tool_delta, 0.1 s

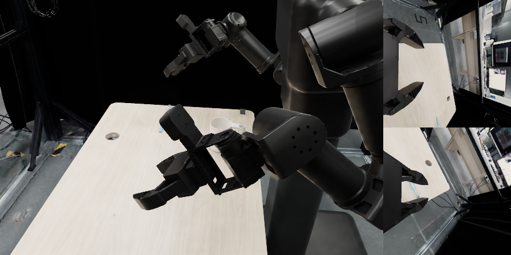R -80 503 1163, -68 72 16, 47 26 84, 41. L -97 478 513, -75 58 32, 39 0 92, 94. Camera 668, 0 54 84, 100 0 0

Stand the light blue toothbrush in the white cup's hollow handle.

R479492515482484528499
